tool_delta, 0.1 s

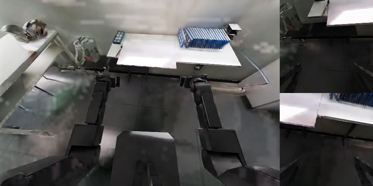R 320 488 372, 14 56 82, 99 -16 -6, 99. L -220 497 392, -4 56 83, 99 14 -4, 99. Base. Camera 570, -3 88 47, 100 3 0

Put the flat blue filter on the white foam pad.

R504501497500500500500 L504499497500500500500 B500500500
